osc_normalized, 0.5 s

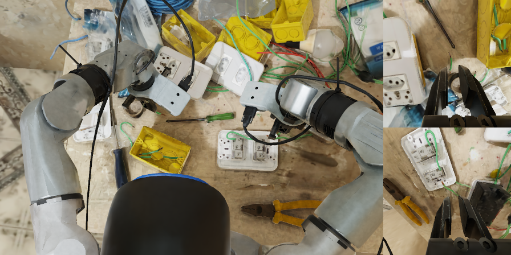R 280 -170 92, -1 0 -100, 94 -34 -1, 12. L 322 82 48, -10 -16 -98, -88 47 1, 14. Camera 17 -15 883, 30 2 -95, 7 -100 0

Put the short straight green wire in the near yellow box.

[0.000, 0.000, 0.000, 0.000, 0.000, 0.000, 0.74, -0.005, -0.002, -0.116, -0.009, 0.004, 0.014, 0.67]
